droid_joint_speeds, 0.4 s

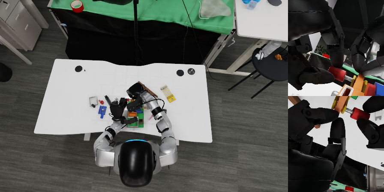R joints -49 -9 31 39 -51 -12 16, 366 38 111, 1 16 -99, 59 79 13, 0, tips 6 84 128, 5 91 124, -42 45 65. L joints -18 21 -50 29 30 14 77, 345 88 98, 84 -23 -49, -49 5 -87, 13, tips 16 -75 124, 14 -93 129, -36 -43 61. Camera -3 -33 1091, 36 0 -93, -2 -100 0

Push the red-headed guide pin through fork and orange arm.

[0.00, 0.00, 0.00, 0.00, 0.00, 0.00, 0.00, 1.00, 0.000, 0.000, 0.000, 0.000, 0.000, 0.000, 0.000, 0.000, 0.000, -0.01, -0.07, -0.02, 0.00, 0.02, 0.08, 0.00, 1.00, 0.000, 0.000, 0.000, 0.000, 0.000, 0.000, 0.000, 0.000, 0.000]
